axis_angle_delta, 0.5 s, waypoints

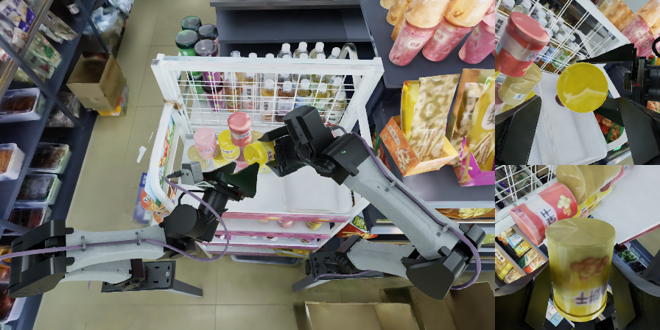R 262 -83 274, 58 33 -74, -71 -24 -66, 61. L 211 -14 292, 90 -40 16, -40 -64 66, 86. Camera -101 -22 896, 46 -1 -89, -5 -100 -1

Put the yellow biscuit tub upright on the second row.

right position: 0.0 0.1 -0.2; rotation: -0.26 0.91 0.33 0.4; gripper: 5.1
left position: 4.3 -4.2 -0.8; rotation: 0.52 0.15 -0.84 0.7; gripper: 8.7
